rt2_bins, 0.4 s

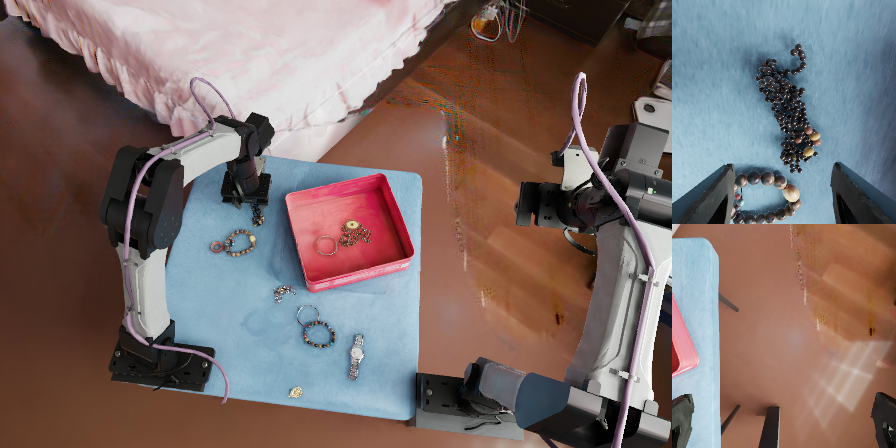R 278 -360 312, 47 -2 -88, -2 -100 1, 90. L 365 205 53, -6 1 -100, 6 -100 -2, 49. Camera -104 -30 908, 46 3 -89, 11 -99 2

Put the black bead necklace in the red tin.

0 128 128 128 128 128 128 0 128 127 125 128 127 128 114
